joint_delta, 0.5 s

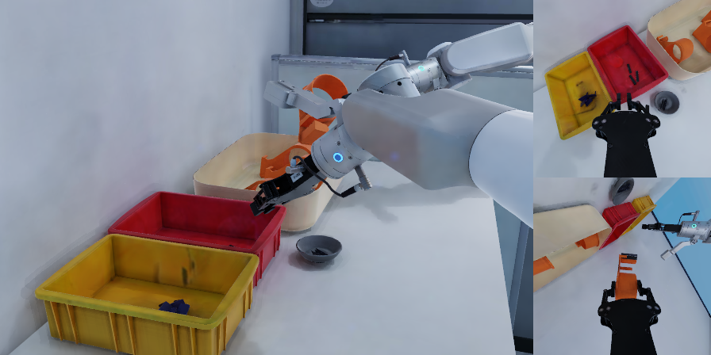R joints 50 70 -67 -95 -77 -9 -23, 532 -188 220, 65 74 -19, -55 62 56, 50. L joints -63 40 72 -96 -82 42 34, 585 103 133, 71 -24 -66, -43 -89 -14, 13. Camera 339 814 453, 30 -89 -35, -95 -32 0

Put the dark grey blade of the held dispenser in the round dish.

R500500500500500500500459 L498451517451550539494500
